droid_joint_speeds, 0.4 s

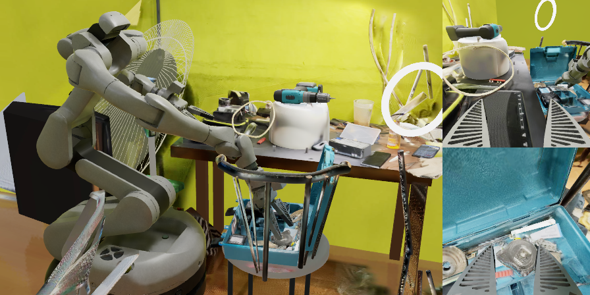R joints 20 -17 -103 -60 131 -8 -47, 700 -73 57, 52 -3 -85, -20 -98 -9, 84. L joints 149 -7 -9 -167 -8 1 -8, 274 266 313, 92 2 -40, 2 -100 1, 119. Camera 1015 -1608 932, -32 88 -34, 94 34 0

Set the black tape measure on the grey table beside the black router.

[-0.03, 0.06, -0.01, 0.12, -0.01, -0.02, 0.07, 0.29, 0.00, 0.00, 0.00, 0.00, 0.00, 0.00, 0.00, 0.01]
